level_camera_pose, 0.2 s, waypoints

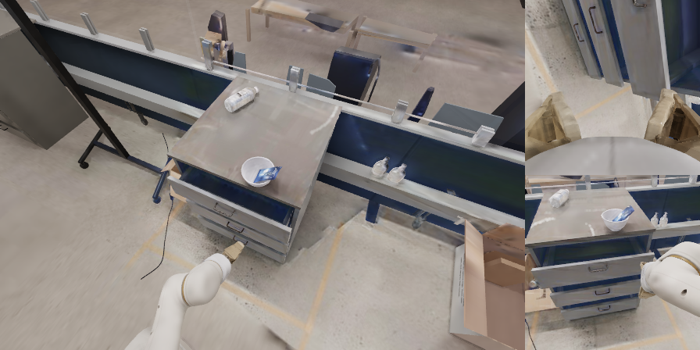R -111 855 226, 26 82 51, 58 -55 60, 105. Camera 814, 0 83 56, 100 0 0
R472714306526582551558445560105

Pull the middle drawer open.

R470722311525582551557445561098
